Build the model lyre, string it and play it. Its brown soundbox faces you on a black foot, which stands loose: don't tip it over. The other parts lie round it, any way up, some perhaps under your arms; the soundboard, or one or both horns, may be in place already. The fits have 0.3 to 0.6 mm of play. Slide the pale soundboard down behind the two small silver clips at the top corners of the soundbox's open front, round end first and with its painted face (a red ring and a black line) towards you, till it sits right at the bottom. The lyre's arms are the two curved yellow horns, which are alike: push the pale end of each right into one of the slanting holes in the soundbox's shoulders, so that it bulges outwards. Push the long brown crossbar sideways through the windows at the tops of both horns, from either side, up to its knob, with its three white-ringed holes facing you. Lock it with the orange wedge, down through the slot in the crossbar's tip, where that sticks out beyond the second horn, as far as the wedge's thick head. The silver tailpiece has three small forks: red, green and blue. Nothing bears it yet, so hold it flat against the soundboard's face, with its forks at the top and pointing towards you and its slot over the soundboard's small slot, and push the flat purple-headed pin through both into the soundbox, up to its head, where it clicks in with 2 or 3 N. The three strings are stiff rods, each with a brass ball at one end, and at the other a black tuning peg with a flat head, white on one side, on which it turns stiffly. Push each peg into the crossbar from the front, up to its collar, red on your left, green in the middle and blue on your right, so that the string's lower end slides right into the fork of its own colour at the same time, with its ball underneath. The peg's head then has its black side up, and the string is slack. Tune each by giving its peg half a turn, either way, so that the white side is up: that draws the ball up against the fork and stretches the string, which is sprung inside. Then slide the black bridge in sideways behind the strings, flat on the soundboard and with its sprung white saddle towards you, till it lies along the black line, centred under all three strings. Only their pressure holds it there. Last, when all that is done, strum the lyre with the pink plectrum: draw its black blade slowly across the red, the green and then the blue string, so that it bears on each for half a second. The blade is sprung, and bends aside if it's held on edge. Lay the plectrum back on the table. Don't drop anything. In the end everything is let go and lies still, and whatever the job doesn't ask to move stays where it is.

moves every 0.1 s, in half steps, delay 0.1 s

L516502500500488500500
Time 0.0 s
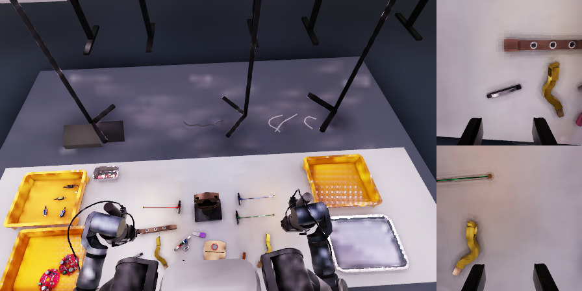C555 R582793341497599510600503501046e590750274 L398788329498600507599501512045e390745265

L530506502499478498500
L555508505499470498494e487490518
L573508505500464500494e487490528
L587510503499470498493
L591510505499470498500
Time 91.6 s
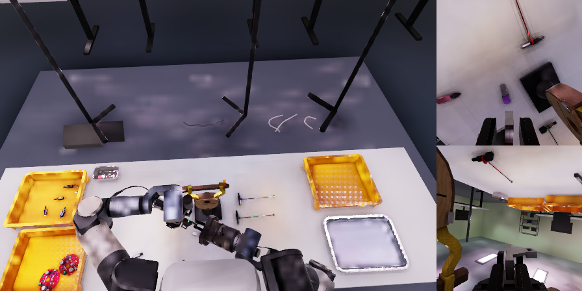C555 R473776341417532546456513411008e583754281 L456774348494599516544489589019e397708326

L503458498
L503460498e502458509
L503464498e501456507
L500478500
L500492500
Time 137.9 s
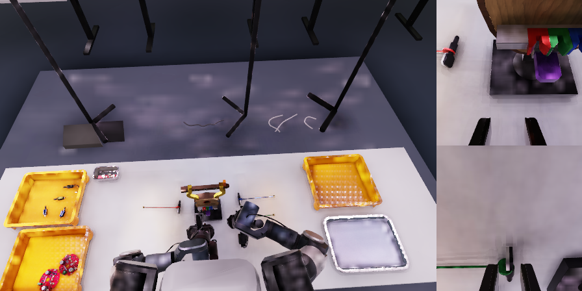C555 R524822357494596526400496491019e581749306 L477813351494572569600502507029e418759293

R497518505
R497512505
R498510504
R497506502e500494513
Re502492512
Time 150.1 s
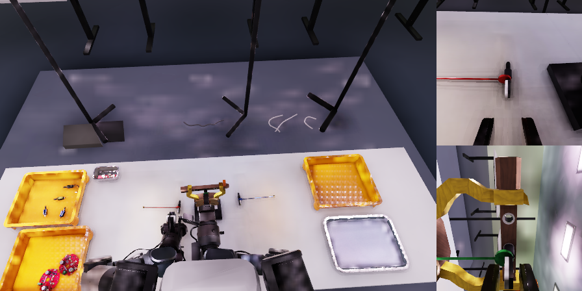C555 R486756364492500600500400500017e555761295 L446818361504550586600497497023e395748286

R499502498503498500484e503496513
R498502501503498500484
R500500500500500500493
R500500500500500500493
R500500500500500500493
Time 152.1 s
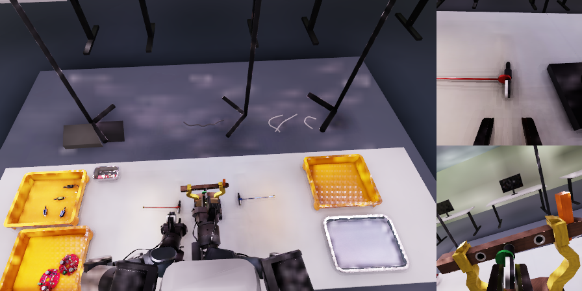C555 R486756365491499600591540508008e554762290 L446818361504550586600497497023e395748286

R502500499493500587493e500500500
R502500499493500587493e502498506
R501500502492500586493
R500500500493500575493
R500500500494500563493
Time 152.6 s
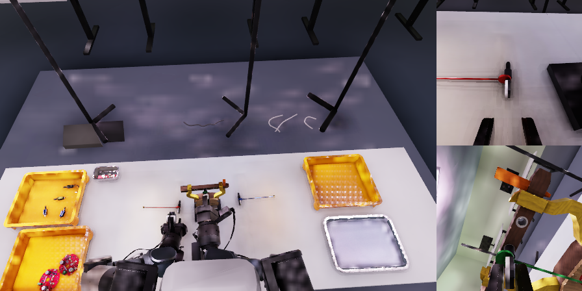C555 R486756364492500600531595503008e554763289 L446818361504550586600497497023e395748286

R500500500496500547493e502498509
R500500500498500530493e504496517
R500500500500500513493
hold
R498500501500500500514
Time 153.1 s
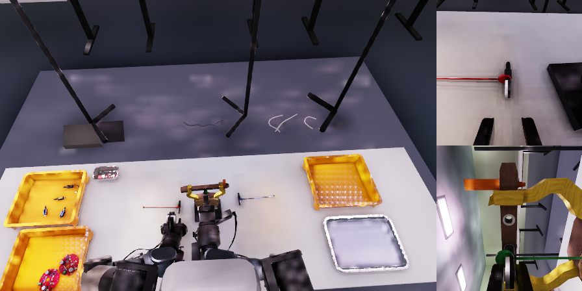C555 R486756364492500600500600500008e554763289 L446818361504550586600497497023e395748286

R498500501500500500510
R500500500500500500506
hold
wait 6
L501506514
L501514527
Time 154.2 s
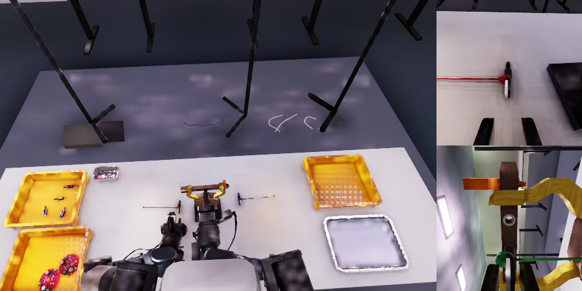C555 R486756364492500600500600500017e554763290 L446819361504550586600497497023e396748287

L501520543502502499500
L502524547
L501518543
L503514533
L502510524
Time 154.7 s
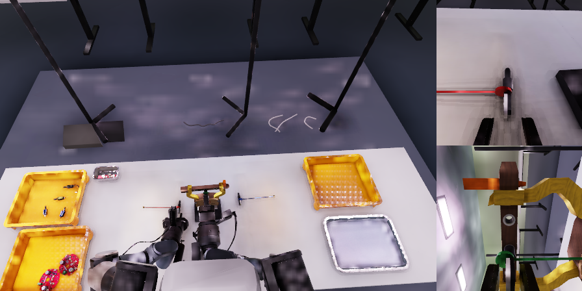C555 R486756364492500600500600500017e554763290 L447824370505550586600497496023e400750291

L501506520
L500504516
L500504513
L501502507
L501498504
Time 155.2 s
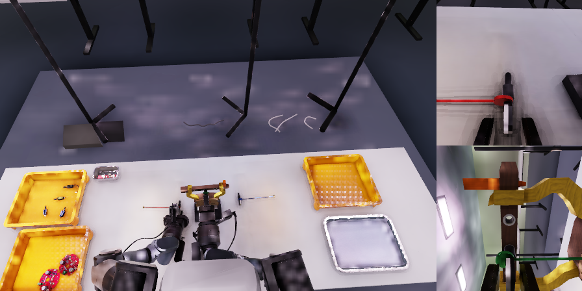C555 R486756364492500600500600500017e554763290 L447827374505550586600497496023e402751293

L501498502500500500477
L501498502500500500477
L502498503502500499490
L502496503502500499493
L500498503500500500493
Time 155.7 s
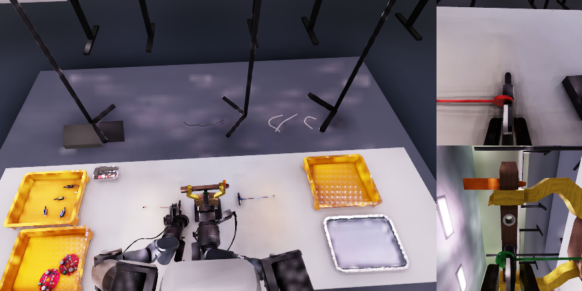C555 R486756364492500600500600500017e554763290 L447826374505550586600496496008e403751293

L498498501500500500493
hold
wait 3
R516500485 L499480498
R531500468 L499458498
R540508463496496483500 L487446477496490488493
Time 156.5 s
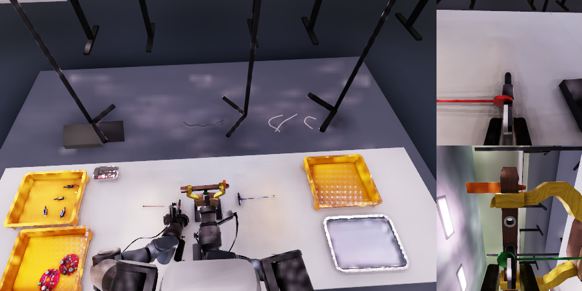C555 R488755362492500600499600500017e557762289 L447823374505550586600496496008e400750293

R541514465494490467500 L478442456491480476493
R548538474491486453500 L485436443494480467493
R555558482491484443500 L497426441498482458493
R563578493489484442500 L514414443500486452493
R567592500489484442500 L528406445504488448493
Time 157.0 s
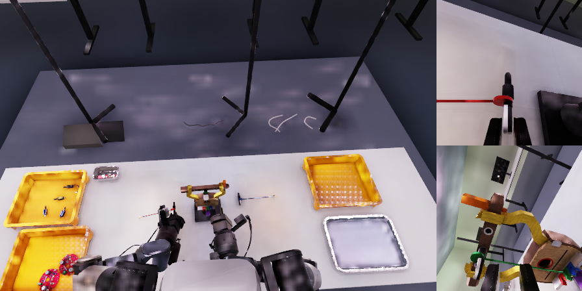C555 R501765356483511598538592496017e575758286 L445805363508551585594467511008e389742285

R567600508491484443500 L543404448508492445493e477482439
R568604512490486446500 L551406452508496445493
R566604519492486445500 L557408459509500444493
R561604523492484445500 L562410466511502443493
R556602529492484445500 L563416473511504443493
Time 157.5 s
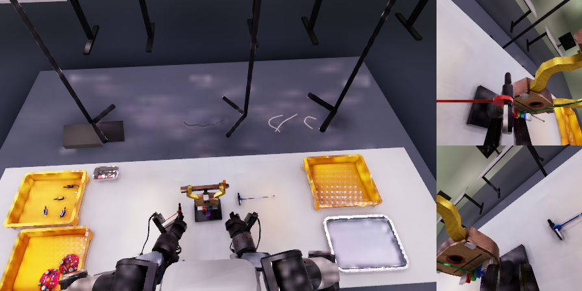C555 R518792358480530593579561497017e589749290 L459778351527535590563423510008e384738272

R553600532491484443500 L564422477509504441493
R540582534491484443500 L557432488509504441493e526526459
R531566536492486448500 L552438494509504441493e534532463
R512540531494488461500 L535460505506502447493
R503524523496490470500 L527472514503502449493
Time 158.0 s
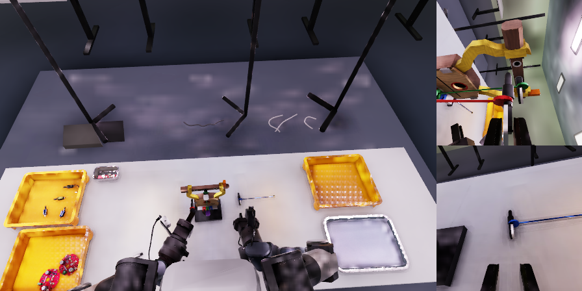C555 R530814366487547587599515507017e589747299 L474759348543505590512401500008e389743264

R496516524498494484500 L515488522503502462493
R496516527499498493500 L507494522504500473493
R495508517 L500500526502500486493
R498502507 L498500530
L499500518
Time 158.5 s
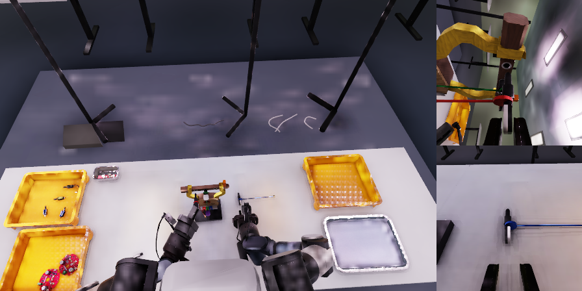C555 R529818371490550586599503510017e586747303 L477756353543492590484401499008e393748265

L499500506
hold
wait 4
L501504502
L502504503
L502502503501500502493
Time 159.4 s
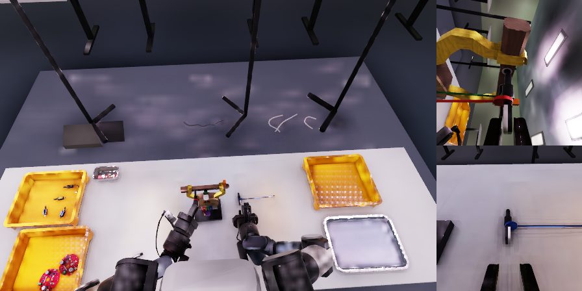C555 R529818371490549586599503510017e586747303 L477756355543492590485401499008e393748267

hold
L501500502
L501500504
L501500504
L499500506
